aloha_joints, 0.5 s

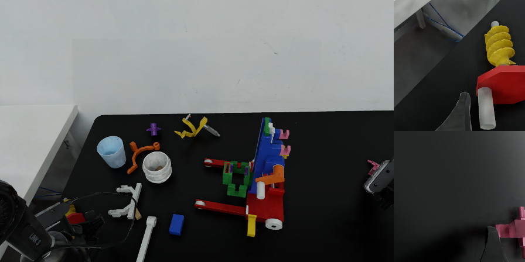R joints -36 124 -40 -39 -46 -50, 386 -452 42, 80 -5 -59, 47 -55 69, 43. L joints -22 108 -8 -57 -53 -6, 252 348 63, 62 45 -65, 59 -81 0, 75. Camera 20 25 635, 68 3 -73, -1 -100 -4
[-0.386, 1.878, -0.144, -0.989, -0.918, -0.109, 0.75, -0.625, 2.159, -0.691, -0.682, -0.808, -0.875, 0.43]

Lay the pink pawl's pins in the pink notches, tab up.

[-0.386, 1.878, -0.144, -0.989, -0.918, -0.109, 0.76, -0.596, 2.195, -0.745, -0.655, -0.804, -0.886, 0.44]
